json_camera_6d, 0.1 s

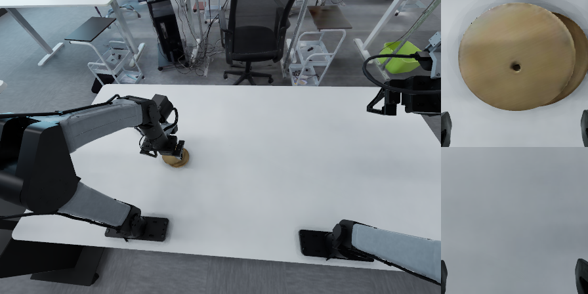R 399 -90 384, 7 3 100, 100 6 -7, 98. L -201 32 641, 4 55 84, 99 8 -10, 97. Camera 620, -4 -50 -86
{"right": {"position": [0.399, -0.090, 0.384], "rotation": [0.060, -0.998, 0.022, 0.996, 0.058, -0.070], "gripper": 0.098}, "left": {"position": [-0.201, 0.032, 0.641], "rotation": [0.120, -0.835, 0.538, 0.992, 0.079, -0.099], "gripper": 0.097}}

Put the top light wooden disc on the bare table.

{"right": {"position": [0.399, -0.090, 0.384], "rotation": [0.060, -0.998, 0.021, 0.996, 0.058, -0.070], "gripper": 0.098}, "left": {"position": [-0.200, 0.036, 0.648], "rotation": [0.121, -0.824, 0.553, 0.992, 0.077, -0.101], "gripper": 0.098}}
